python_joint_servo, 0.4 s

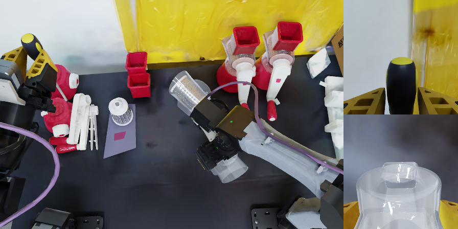R joints 44 90 63 -63 -1 14, 186 -124 95, -3 1 -100, 51 -86 -2, 73. L joints -14 48 66 -10 0 0, 288 239 488, 96 -23 13, -24 -97 0, 27. Camera 9 15 969, 32 -1 -95, -4 -100 0
right.servo_j([0.767, 1.572, 1.093, -1.101, -0.024, 0.236])
right.gripper.move(0.073)
left.servo_j([-0.243, 0.840, 1.147, -0.180, -0.004, 0.003])
left.gripper.move(0.027)

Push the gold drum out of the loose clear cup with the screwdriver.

right.servo_j([0.760, 1.596, 1.089, -1.151, -0.028, 0.218])
right.gripper.move(0.093)
left.servo_j([-0.239, 0.838, 1.144, -0.170, 0.000, 0.005])
left.gripper.move(0.000)
